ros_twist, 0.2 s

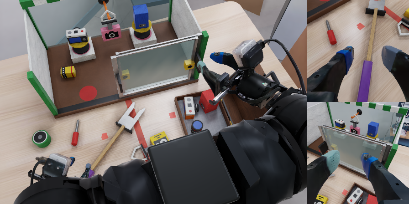R 268 -175 280, 90 39 -21, 40 -92 -1, 33. L 201 170 96, 65 -56 -51, -65 -76 1, 38. Camera -51 66 787, 45 -16 -88, -34 -94 0

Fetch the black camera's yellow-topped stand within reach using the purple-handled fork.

right_twist: {linear: {x: 0.000, y: 0.000, z: 0.000}, angular: {x: 0.00, y: 0.00, z: 0.00}}
right_gripper: {position: 0.034}
left_twist: {linear: {x: -0.076, y: 0.082, z: -0.047}, angular: {x: 0.02, y: -0.02, z: -0.32}}
left_gripper: {position: 0.039}
